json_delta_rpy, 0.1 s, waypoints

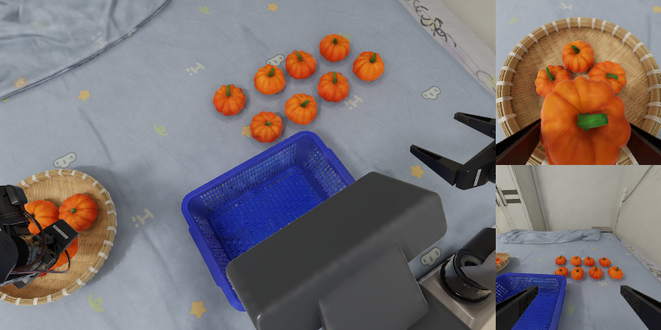R 204 -328 299, 87 4 -49, 4 -100 -1, 94. L 435 312 111, 24 8 -97, 30 -96 -1, 74. Camera 176 46 747, 31 -20 -93, -54 -84 0

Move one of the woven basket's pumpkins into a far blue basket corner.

{"right": {"position": {"x": 26.6, "y": 1.0, "z": 4.0}, "rotation": {"roll": -8.1, "pitch": 7.3, "yaw": 4.7}}, "left": {"position": {"x": -10.6, "y": -33.6, "z": 6.5}, "rotation": {"roll": -1.1, "pitch": -2.2, "yaw": -6.9}, "grip": 0.37}}
